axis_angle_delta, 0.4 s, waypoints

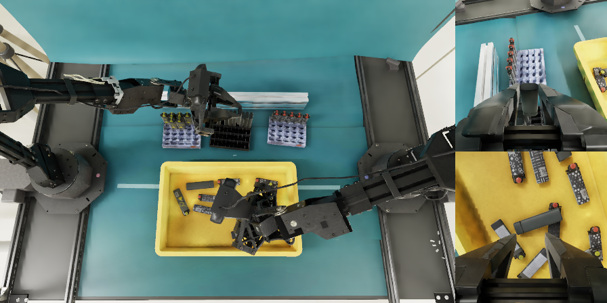R -108 -21 105, 14 32 -94, 93 -37 1, 31. L 144 -8 162, -6 -93 -37, -99 11 -11, 20. Camera -158 24 806, 29 -1 -96, 0 -100 1

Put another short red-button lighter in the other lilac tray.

right position: 0.3 1.8 -0.2; rotation: 0.39 0.91 0.11 1.3; gripper: 3.2
left position: -0.7 0.1 -0.3; rotation: 0.31 0.23 -0.92 0.9; gripper: 0.4
